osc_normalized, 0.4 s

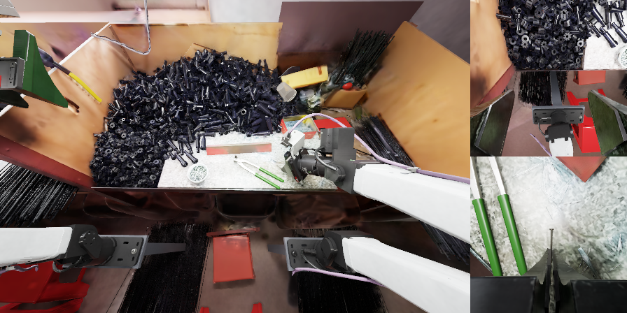R 260 -236 24, 50 51 -69, 71 -71 -1, 2. L 272 348 309, 46 -3 -89, -2 -100 2, 87. Camera 20 -63 505, 52 1 -86, 1 -100 -1

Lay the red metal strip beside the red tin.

[-0.001, 0.002, -0.001, -0.001, 0.004, -0.001, 0.69, 0.000, 0.000, 0.000, 0.000, 0.000, 0.000, -1.00]
